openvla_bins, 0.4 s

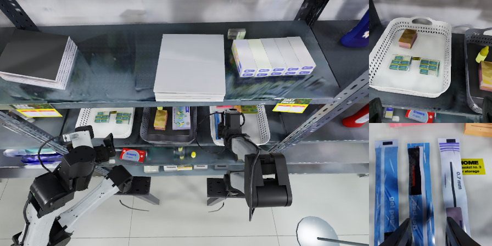R 207 19 921, 8 -20 98, 100 4 -7, 31. L -305 54 654, -8 -58 81, 99 -13 1, 89. Camera 1241, -2 -46 -89

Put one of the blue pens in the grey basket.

127 127 135 121 128 130 81 128 128 128 128 128 128 230
